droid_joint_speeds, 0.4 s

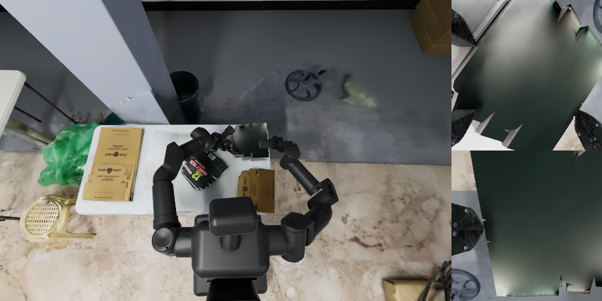R joints -37 -48 51 -89 23 30 48, 582 -286 52, 47 9 -88, 88 -3 47, 0. L joints 98 167 66 -58 89 29 -21, 531 -45 41, 9 -58 -81, -83 -50 26, 84. Camera 64 12 1314, 33 0 -94, 0 -100 0

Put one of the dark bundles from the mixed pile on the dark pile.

[-0.02, -0.07, 0.00, -0.07, 0.04, 0.05, 0.05, 1.00, -0.03, -0.10, 0.14, -0.12, -0.11, 0.19, 0.05, 0.24]
